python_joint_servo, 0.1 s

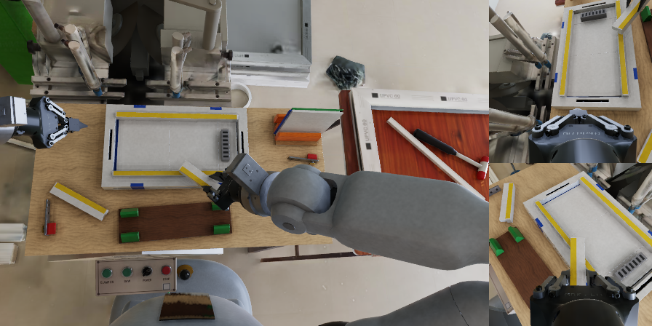R joints 79 53 -113 139 128 -23 13, 321 -37 280, 28 41 -87, 83 -56 0, 26. L joints -101 -24 143 -118 -55 18 44, 423 220 311, 29 -47 -84, -96 -12 -27, 0. Camera 142 9 1068, 27 -15 -95, 0 -99 16
right.servo_j([1.385, 0.924, -1.980, 2.421, 2.228, -0.394, 0.231])
right.gripper.move(0.026)
left.servo_j([-1.763, -0.419, 2.500, -2.052, -0.963, 0.317, 0.776])
left.gripper.move(0.000)

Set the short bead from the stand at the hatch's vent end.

right.servo_j([1.404, 0.932, -1.984, 2.426, 2.374, -0.354, 0.346])
right.gripper.move(0.000)
